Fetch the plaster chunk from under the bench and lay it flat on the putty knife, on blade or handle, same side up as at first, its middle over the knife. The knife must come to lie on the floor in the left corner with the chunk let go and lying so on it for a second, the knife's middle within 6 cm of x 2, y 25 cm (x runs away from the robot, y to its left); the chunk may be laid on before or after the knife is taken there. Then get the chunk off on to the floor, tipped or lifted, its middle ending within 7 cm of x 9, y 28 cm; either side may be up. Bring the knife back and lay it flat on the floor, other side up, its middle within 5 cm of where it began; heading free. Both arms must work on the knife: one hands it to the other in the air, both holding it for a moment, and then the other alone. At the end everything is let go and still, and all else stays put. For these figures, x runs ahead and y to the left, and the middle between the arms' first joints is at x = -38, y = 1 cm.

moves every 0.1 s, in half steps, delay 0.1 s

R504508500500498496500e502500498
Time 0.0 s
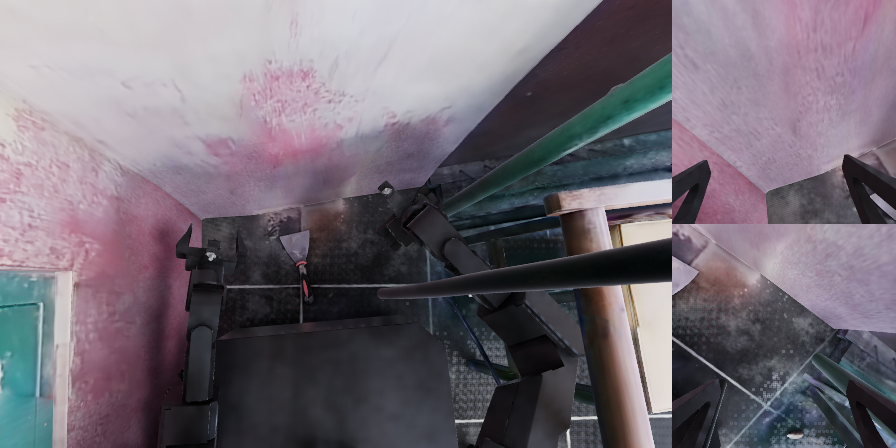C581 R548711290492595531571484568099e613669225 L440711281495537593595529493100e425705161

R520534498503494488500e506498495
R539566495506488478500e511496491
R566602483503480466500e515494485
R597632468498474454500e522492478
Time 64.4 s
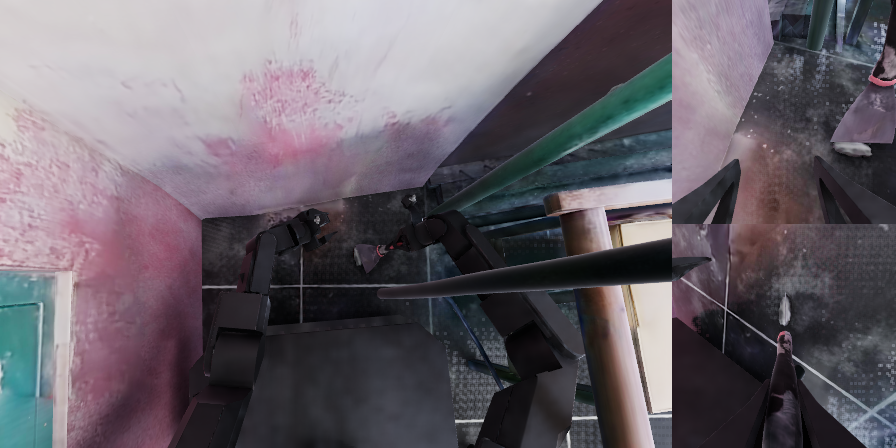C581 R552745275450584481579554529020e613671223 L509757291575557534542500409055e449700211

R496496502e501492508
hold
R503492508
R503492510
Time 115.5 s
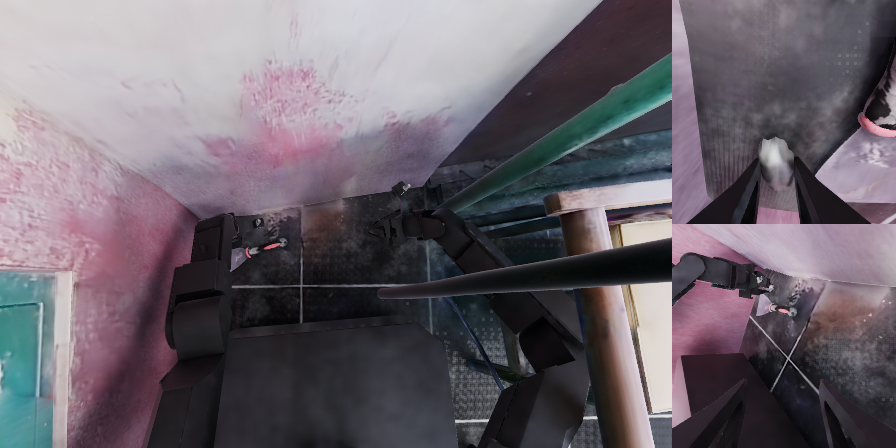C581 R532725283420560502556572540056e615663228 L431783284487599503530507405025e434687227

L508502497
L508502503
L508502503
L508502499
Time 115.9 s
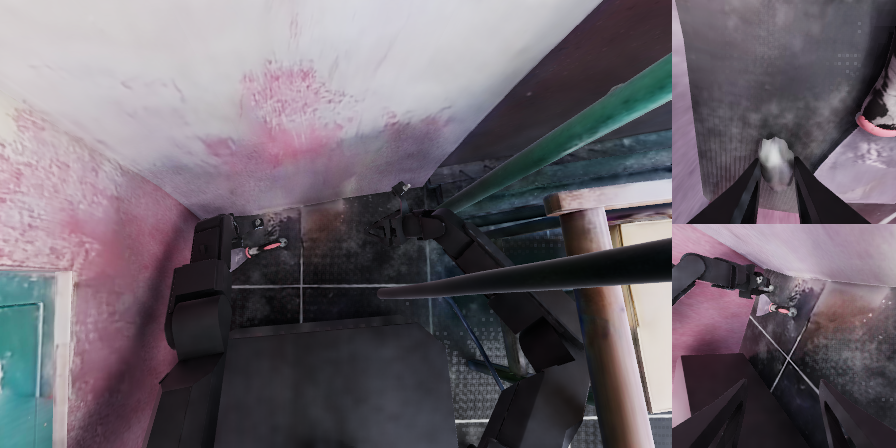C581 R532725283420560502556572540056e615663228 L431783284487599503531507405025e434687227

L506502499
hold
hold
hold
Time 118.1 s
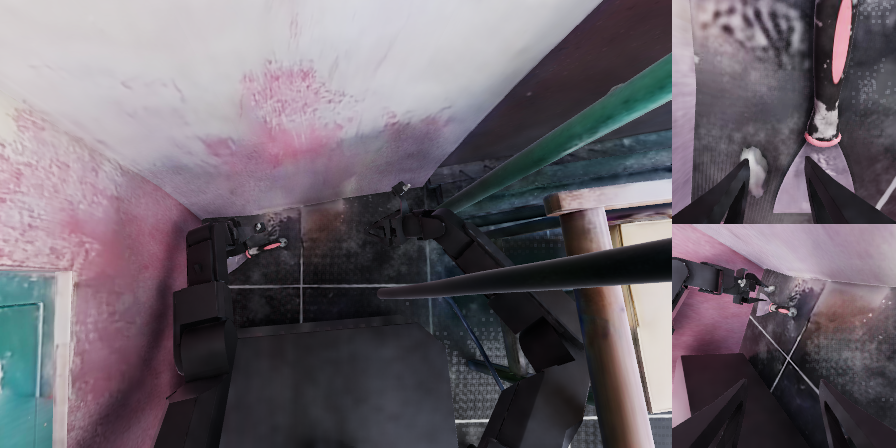C581 R532725283420560502556572540056e615663228 L444776279518598509532503405041e435698211

L556502475506504470500
L537498487506504480500
L523496494505504488500
L512498497502502494500
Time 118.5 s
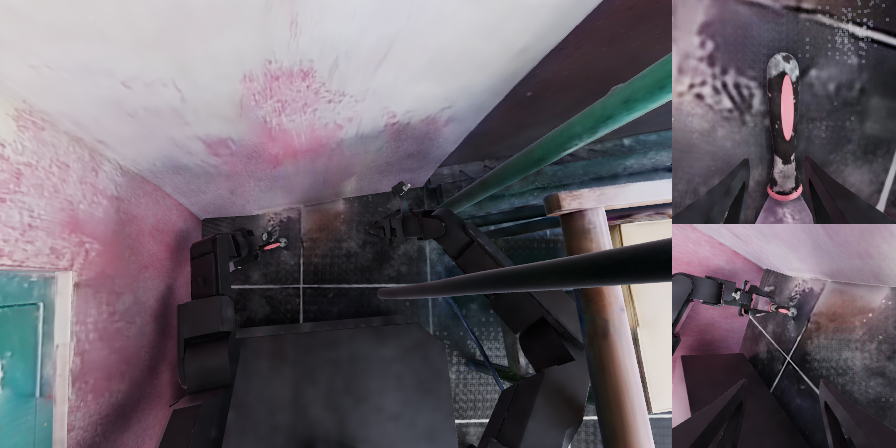C581 R532725283420560502556572540056e615663228 L455777275536593512531501405041e436701206

hold
hold
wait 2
R494500500e497514494
R488502501e488536481
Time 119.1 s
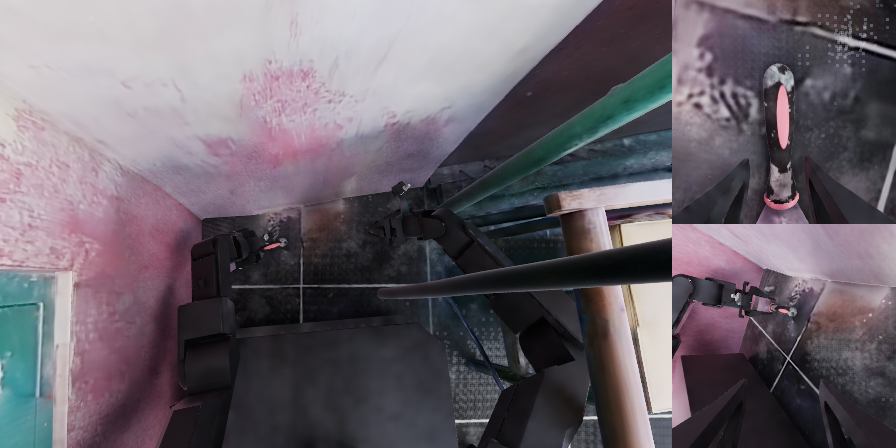C581 R532725284420561502556572540056e615664228 L455777275536592513531501405041e436701205

R482506501e484546475
R471508490497500508500e483536487
R477506492498498506500
R488500497
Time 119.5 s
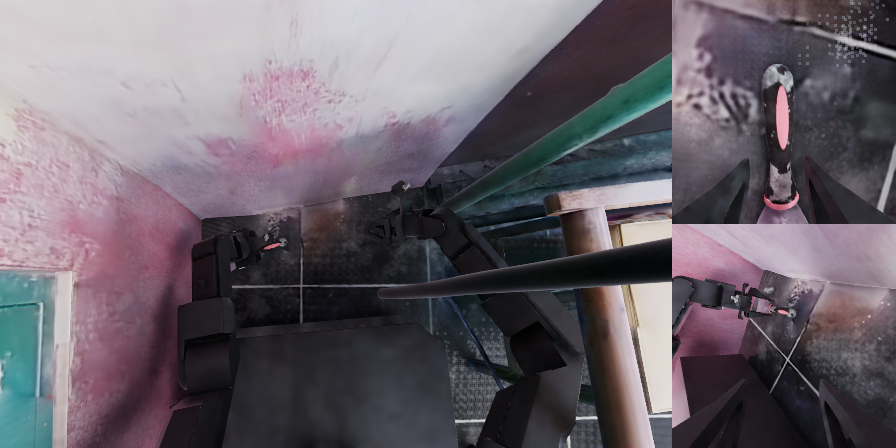C581 R531725284420560502556572540056e614668225 L455777275536592513530501405041e436701205

R490502499
R490500501
R490500501
R490500499
R490500499
R496500500
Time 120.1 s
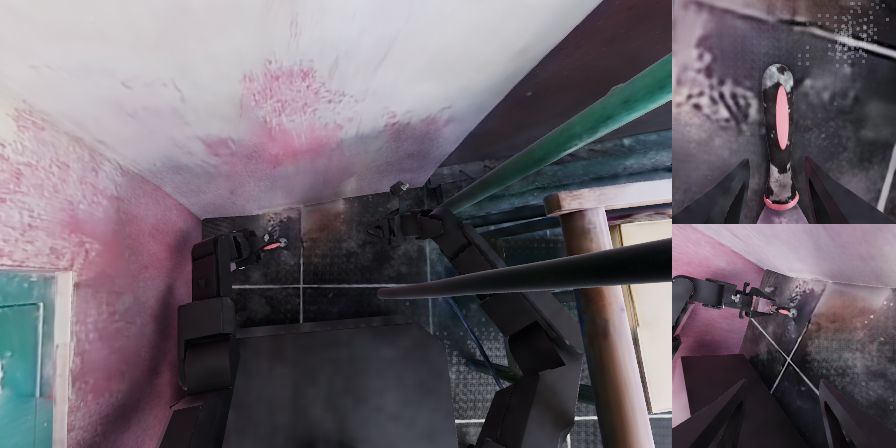C581 R530725284420560502556573540056e613669225 L455777275536592513530501405041e436701205

hold
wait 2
L498510500
L496518498
L493522491
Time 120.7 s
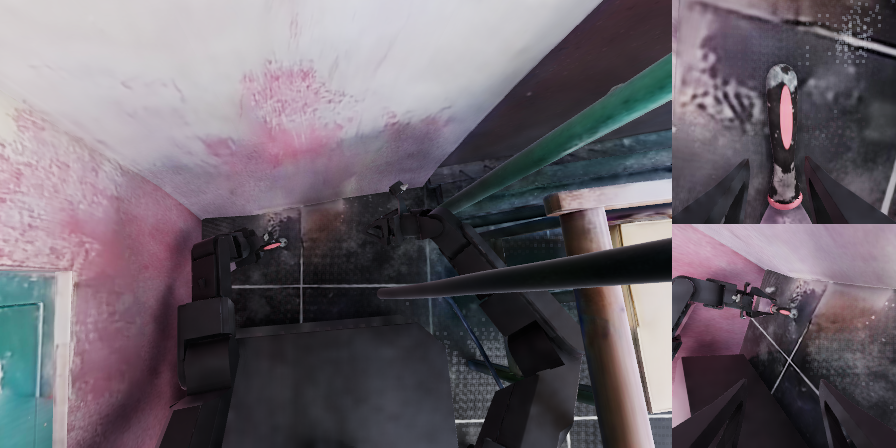C581 R530725284420560502556573540056e613669225 L455777276536592514530503405041e435701205

L495522488
L499518494
L500516498
L498516500498498502500
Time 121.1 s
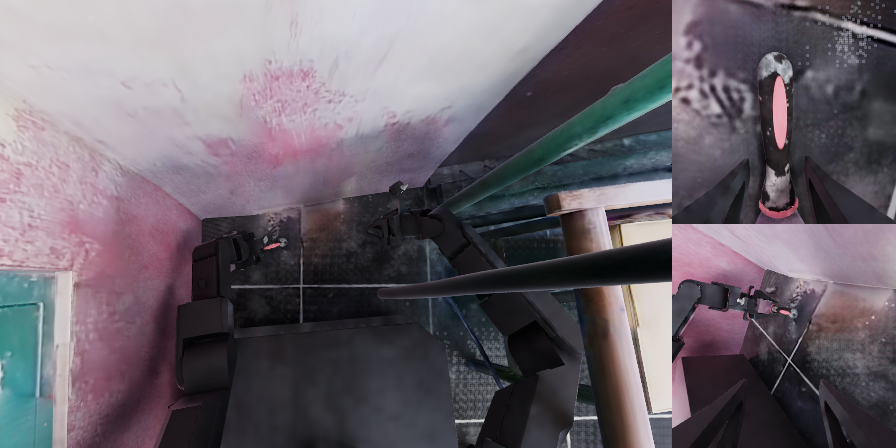C581 R530725284420560502556573540056e613669225 L454781274536592513531502405041e434700206

L496516500
L500510498
L500504498
hold
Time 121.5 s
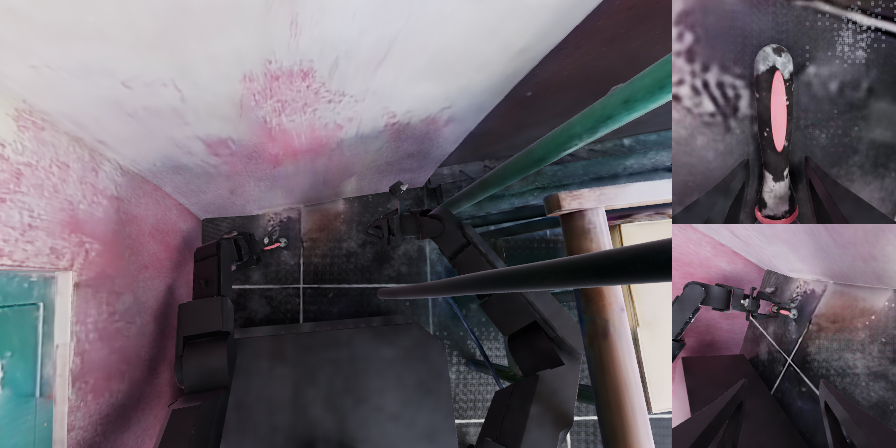C581 R530725284420560502556573540056e613669225 L454783274535593514531502405041e434700206

hold
hold
hold
hold
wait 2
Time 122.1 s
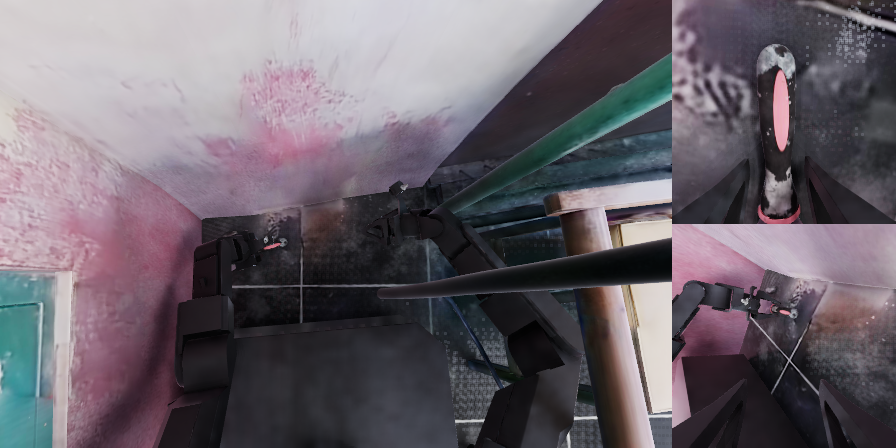C581 R530725284420560502556573540056e613669225 L454783274535593513531502405041e434700207

hold
hold
hold
L502500502500500498460
L502500502500500498460
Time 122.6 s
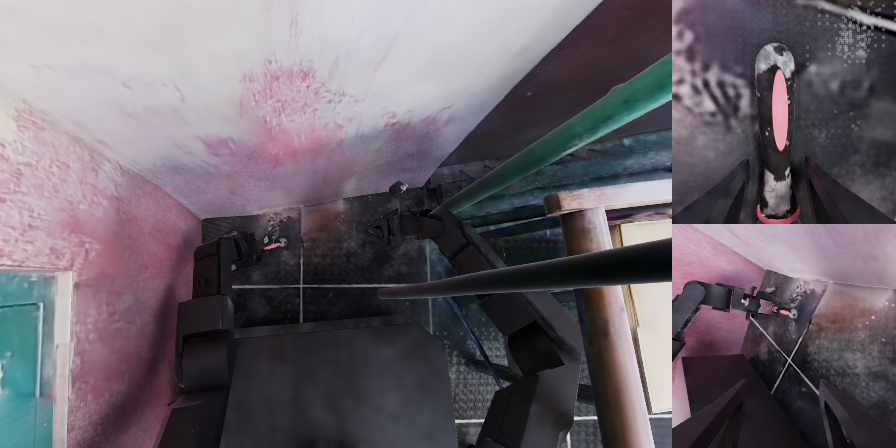C581 R530725284420560502556573540056e613669225 L454783274536593513531501405026e434700207

L500500500498500500474
L498500500500500500480
L500500502500500500480
L500500500500500500480
L518478501502502496490
L534456505504502494490
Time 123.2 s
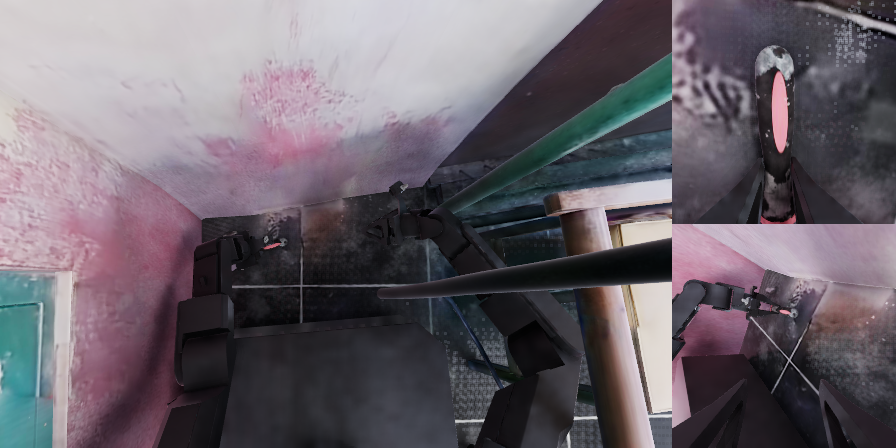C581 R530725284420560502556573540056e613669225 L454782273536593510530499405020e435700206

L558436521517504487490
L584430529524504478490
L606426529528508472490
L608426527531510470490
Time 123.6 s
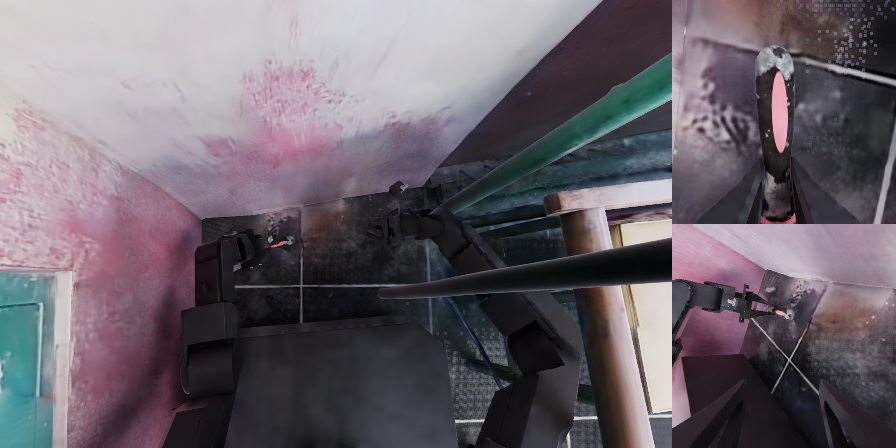C581 R530725284420560502556573540056e613669225 L466771277548586520529506404020e438703202

L602428523531512470490
L605428519529512470490
L607428519529512470490
L613424519531510468490
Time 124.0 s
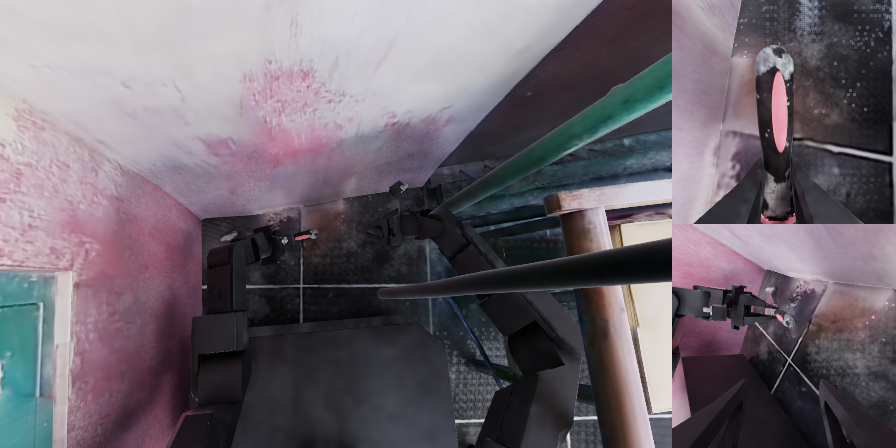C581 R530725284420560502556573540056e613669225 L484758281566569531524519405020e442705199

L609426515529510470490
L607428511524512472490e520502500
L602432506520510478490e524500504
L590436503515508487490
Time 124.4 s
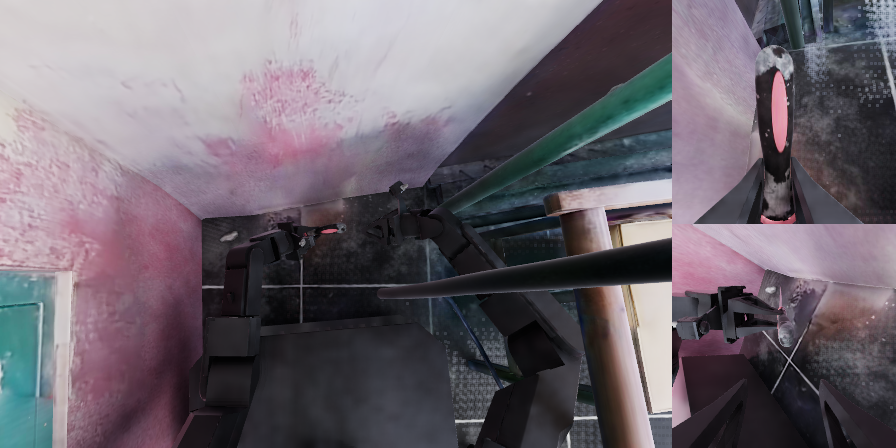C581 R530725284420560502556573540056e613669225 L503746284579551535523529407020e447705198

L580438503511504489490
L574440500507502491490
L554456496504502494490
L539464495504500494490e510500497
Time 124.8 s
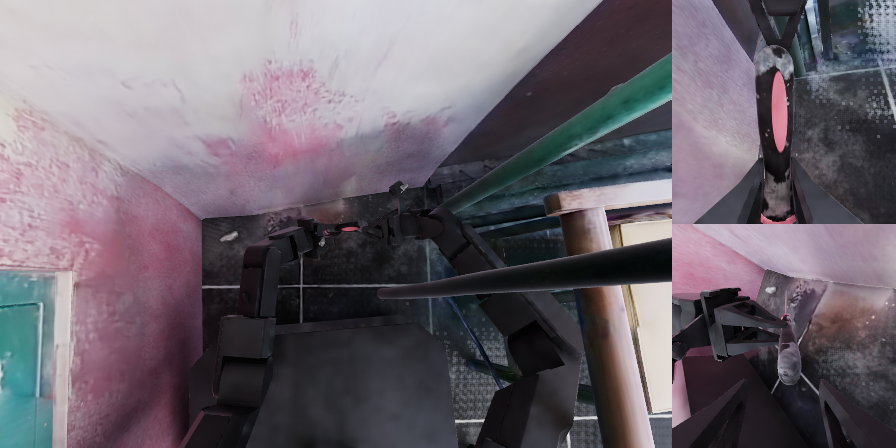C581 R530725284420560502556573540056e613669225 L515737285581547536522532408020e453705199

L520478498e496500498
L508490495
L500496496
L498496498
